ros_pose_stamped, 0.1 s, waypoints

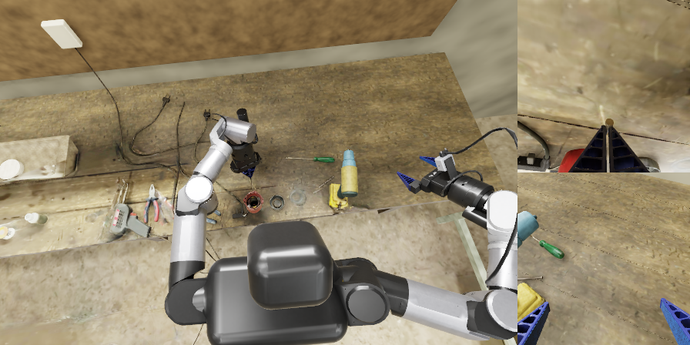R 345 -524 227, 74 38 -56, 47 -88 2, 103. L 426 40 38, -24 -10 -97, 37 -93 0, 5. Camera 75 24 1083, 33 -2 -95, -9 -100 -1
right_pose: {position: {x: 0.3454, y: -0.5240, z: 0.2271}, orientation: {x: -0.857, y: -0.216, z: -0.456, w: 0.105}}
right_gripper: {position: 0.1034}
left_pose: {position: {x: 0.4259, y: 0.0403, z: 0.0384}, orientation: {x: 0.974, y: 0.187, z: -0.127, w: 0.025}}
left_gripper: {position: 0.0047}

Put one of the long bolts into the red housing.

left_pose: {position: {x: 0.4279, y: 0.0401, z: 0.0704}, orientation: {x: 0.975, y: 0.180, z: -0.129, w: 0.024}}
left_gripper: {position: 0.0005}
